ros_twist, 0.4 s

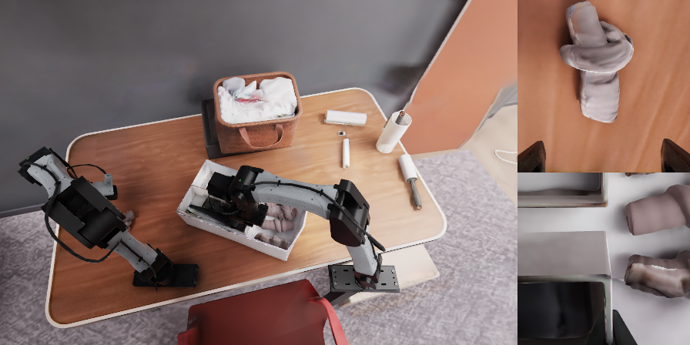R 140 48 116, -2 0 -100, -34 -94 1, 3. L 165 532 127, -12 -6 -99, -89 -44 14, 74. Camera -183 7 956, 51 2 -86, 1 -100 -1

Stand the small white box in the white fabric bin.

right_twist: {linear: {x: -0.001, y: -0.003, z: -0.027}, angular: {x: 0.00, y: 0.00, z: 0.00}}
right_gripper: {position: 0.000}
left_twist: {linear: {x: 0.000, y: 0.000, z: 0.000}, angular: {x: 0.00, y: 0.00, z: 0.00}}
left_gripper: {position: 0.075}
